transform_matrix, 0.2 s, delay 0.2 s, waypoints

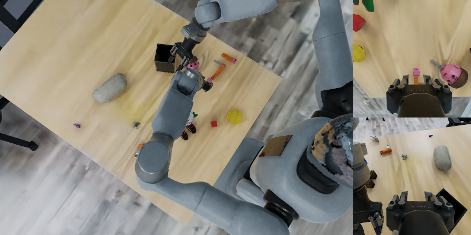R 558 -132 152, 17 59 -79, 96 -27 0, 44. L 414 -197 72, -10 -49 -87, 99 -11 -5, 39. Camera 251 250 1356, 14 -18 -97, -82 -57 -1
right matrix: 0.208 0.964 0.167 0.558 0.763 -0.266 0.589 -0.132 0.612 0.005 -0.791 0.152; gripper: 0.044
left matrix: 0.072 0.993 -0.095 0.414 0.865 -0.109 -0.489 -0.197 -0.496 -0.047 -0.867 0.072; gripper: 0.039

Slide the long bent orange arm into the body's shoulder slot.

right matrix: 0.206 0.964 0.170 0.565 0.759 -0.267 0.593 -0.129 0.617 0.007 -0.787 0.152; gripper: 0.045
left matrix: 0.074 0.993 -0.096 0.414 0.865 -0.112 -0.489 -0.197 -0.497 -0.047 -0.867 0.073
